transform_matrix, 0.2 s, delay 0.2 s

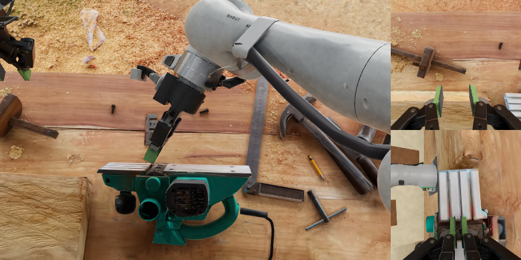R 452 83 108, -75 47 -46, 49 -7 -87, 10. L 574 349 212, 0 0 -100, 3 -100 0, 44. Camera 174 -15 865, 41 1 -91, 4 -100 0
right matrix: 0.439 0.494 -0.751 0.452 0.880 -0.068 0.470 0.083 0.181 -0.867 -0.464 0.108; gripper: 0.010
left matrix: 0.999 0.032 -0.005 0.574 0.032 -0.999 -0.003 0.349 -0.005 0.003 -1.000 0.212; gripper: 0.044

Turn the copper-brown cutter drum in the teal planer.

right matrix: 0.439 0.494 -0.750 0.452 0.875 -0.044 0.483 0.084 0.205 -0.868 -0.451 0.105; gripper: 0.009
left matrix: 0.999 0.033 -0.005 0.574 0.033 -0.999 -0.002 0.349 -0.005 0.002 -1.000 0.212
